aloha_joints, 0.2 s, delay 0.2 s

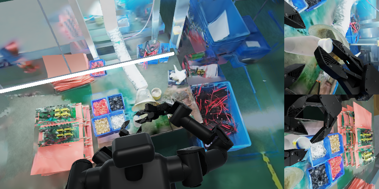R joints -16 -49 35 -122 -17 32 53, 357 -26 169, 0 79 -62, 100 0 1, 34. L joints 23 28 -34 -131 7 28 8, 330 -10 119, 74 -52 -42, -57 -82 0, 85. Camera -19 -42 1380, 41 -3 -91, -11 -99 -2
[0.409, 0.486, -0.595, -2.282, 0.124, 0.488, 0.133, 0.79, -0.284, -0.847, 0.610, -2.121, -0.300, 0.564, 0.929, 0.31]

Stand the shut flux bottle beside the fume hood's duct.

[0.599, 0.615, -0.522, -2.436, 0.140, 0.432, 0.167, 0.79, -0.255, -0.966, 0.444, -2.258, -0.449, 0.670, 0.934, 0.21]
